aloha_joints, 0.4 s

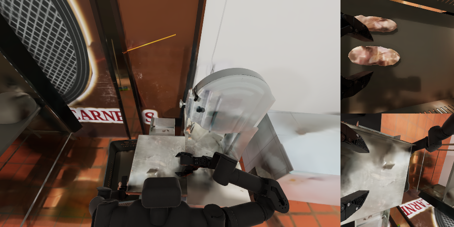R joints 124 -107 -155 -154 -69 63 34, 308 -68 708, 20 66 -73, 96 0 26, 91. L joints 152 145 86 -43 100 -4 12, 319 370 55, 38 6 -92, 16 -99 0, 76. Camera -72 -46 1602, 67 3 -74, 4 -100 0
[2.661, 2.533, 1.497, -0.757, 1.753, -0.064, 0.203, 0.70, 2.170, -1.872, -2.709, -2.686, -1.203, 1.100, 0.594, 0.84]

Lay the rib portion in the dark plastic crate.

[2.596, 2.145, 1.502, -1.392, 1.731, -0.051, 0.452, 0.71, 2.170, -1.872, -2.709, -2.686, -1.203, 1.100, 0.594, 0.85]
